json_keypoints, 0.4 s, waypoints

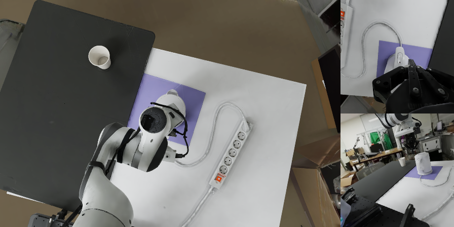R 600 -90 234, -2 -1 -100, -5 100 -1, 0. Camera 533 -151 1343, 13 3 -99, 24 -97 0
{"arm": {"points": [601.8, -88.9, 354.0, 600.2, -100.1, 234.1, 599.1, -80.1, 233.9]}}

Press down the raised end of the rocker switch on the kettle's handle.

{"arm": {"points": [606.0, -92.9, 354.1, 606.7, -103.4, 234.1, 605.5, -83.2, 234.1]}}
